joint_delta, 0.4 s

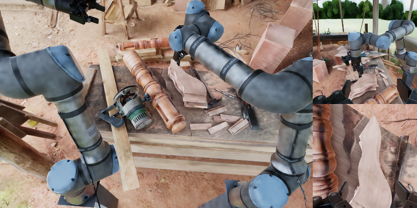R joints -54 -118 -70 -83 90 5, 636 -85 217, 0 0 -100, 51 -86 0, 87. L joints -61 -114 -49 -169 36 156, 569 296 509, -5 -96 -27, -100 6 0, 87. Camera -145 30 940, 56 3 -83, 7 -100 1

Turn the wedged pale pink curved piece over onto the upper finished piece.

R503513495494497503499 L500500500500500500501
